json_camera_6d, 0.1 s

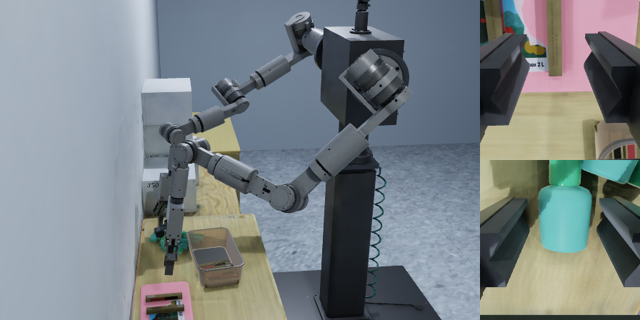R -270 245 2113, -14 94 30, -94 -3 -35, 43. L -206 307 1643, -15 94 32, -16 -34 93, 34. Camera 972, 0 -94 -34
{"right": {"position": [-0.270, 0.245, 2.113], "rotation": [0.324, 0.332, -0.886, -0.935, -0.029, -0.353], "gripper": 0.043}, "left": {"position": [-0.206, 0.307, 1.643], "rotation": [-0.976, -0.087, -0.200, -0.160, -0.339, 0.927], "gripper": 0.034}}

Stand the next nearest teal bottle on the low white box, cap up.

{"right": {"position": [-0.270, 0.246, 2.113], "rotation": [0.326, 0.331, -0.886, -0.934, -0.030, -0.355], "gripper": 0.036}, "left": {"position": [-0.206, 0.307, 1.643], "rotation": [-0.976, -0.086, -0.199, -0.159, -0.339, 0.927], "gripper": 0.035}}
